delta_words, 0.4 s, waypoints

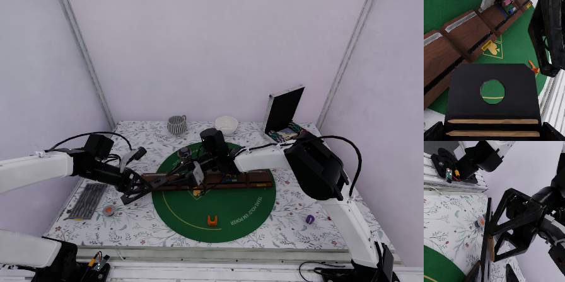R -138 510 413, -90 18 -39, -35 -84 42, 23. L -224 543 412, 77 62 13, 54 -53 -65, 89. Camera 655, 0 65 76, 100 0 0

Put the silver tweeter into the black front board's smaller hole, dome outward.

R up 2 tipaway 0 close 1 L right 10 up 16 near 2 tipaway 2 cw 2 tipright 4 close 12
